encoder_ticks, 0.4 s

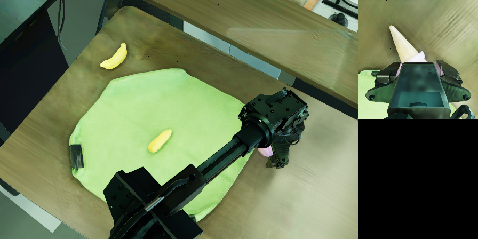R joints -14 45 -27 -1 73 32, 433 -110 25, 0 1 -100, -73 -69 0, 55. Camera 105 -140 756, 36 23 -91, 55 -84 0
1887,2555,1738,2040,2879,2412,55

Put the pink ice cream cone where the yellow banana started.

1887,2555,1740,2040,2877,2412,52
